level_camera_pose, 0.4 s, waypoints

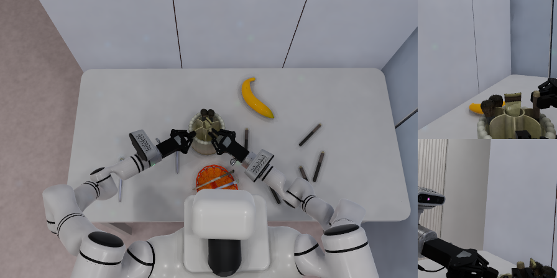R 11 1115 438, -78 0 63, 62 -12 77, 10. L -52 1143 445, 79 24 56, 57 0 -82, 0. Camera 1269, 0 94 35, 100 0 0
R503779359422500563562488577010 L487786361579524556557500418000

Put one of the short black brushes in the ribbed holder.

R501782358422498562562487578023 L487787361579526556558500418000
